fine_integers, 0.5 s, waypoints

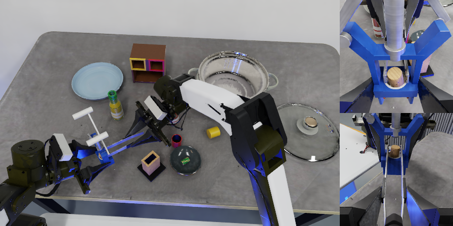R 255 86 124, -55 75 -36, 81 59 0, 28. L 202 159 117, 54 -73 -42, -80 -60 0, 46. Camera -78 -30 726, 58 2 -81, 5 -100 1
25481,8637,12374,-8992,-17812,-6169,2813,20242,15872,11696,20590,-10375,13128,4595

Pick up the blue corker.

25861,8156,13552,-8993,-17807,-6200,2564,20273,15933,11690,20602,-10345,13111,0
